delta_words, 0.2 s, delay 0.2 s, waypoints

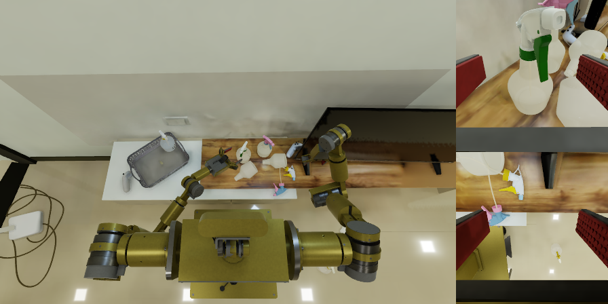R 419 1152 422, -1 100 0, 100 1 1, 83. L 26 1249 520, 71 38 59, 63 1 -77, 83. Camera 1410, -2 92 39, 100 2 0

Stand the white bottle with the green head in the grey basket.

R right 0 L right 11 down 6 away 5 tipaway 3 ccw 4 tipright 3 close 30
